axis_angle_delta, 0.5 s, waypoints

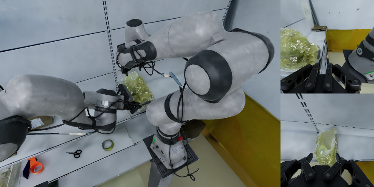R 384 -357 267, 24 -5 -97, 5 -100 7, 89. L 223 -319 144, 3 -81 -59, -100 -4 0, 23. Camera -307 -83 874, 62 -29 -73, -42 -91 0

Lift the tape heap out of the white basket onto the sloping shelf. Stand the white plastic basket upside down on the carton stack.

right position: 1.8 -0.1 -4.9; rotation: -0.52 0.84 -0.14 0.1
left position: 3.4 -3.2 -3.1; rotation: -0.43 -0.09 0.90 1.1; gripper: 2.3
